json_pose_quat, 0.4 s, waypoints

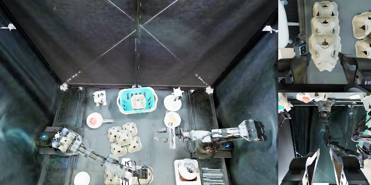R 0 -117 249, 0 100 -2, -100 0 0, 23. L -209 47 169, -3 -3 -100, 100 4 -3, 60. Camera -223 -3 1254, 44 -1 -90, 2 -100 2
{"right": {"position": [0.000, -0.117, 0.249], "rotation": [0.494, -0.507, 0.505, 0.494], "gripper": 0.023}, "left": {"position": [-0.209, 0.047, 0.169], "rotation": [0.002, 0.691, 0.723, -0.021], "gripper": 0.060}}

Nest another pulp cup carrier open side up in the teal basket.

{"right": {"gripper": 0.022}, "left": {"position": [-0.208, 0.040, 0.152], "rotation": [-0.004, 0.681, 0.732, -0.003], "gripper": 0.061}}
